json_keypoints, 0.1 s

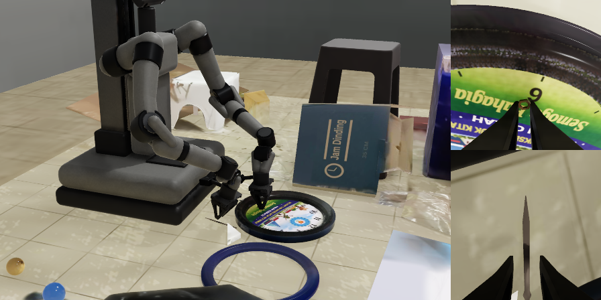R 285 -89 33, -32 8 -94, 25 97 0, 24. L 400 29 32, 5 0 -100, 0 100 0, 11. Camera 894 -1642 881, -33 88 -34, 93 35 0
{"right": {"points": [323.6, -99.3, 145.6, 279.1, -110.6, 32.6, 290.4, -67.7, 32.5]}, "left": {"points": [394.7, 29.1, 152.0, 400.3, 44.7, 32.2, 400.1, 14.2, 32.1]}}

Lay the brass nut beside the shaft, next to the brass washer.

{"right": {"points": [323.4, -99.2, 145.7, 278.9, -111.2, 32.6, 290.5, -67.1, 32.6]}, "left": {"points": [393.7, 29.0, 150.4, 398.4, 41.6, 30.5, 398.3, 17.3, 30.4]}}
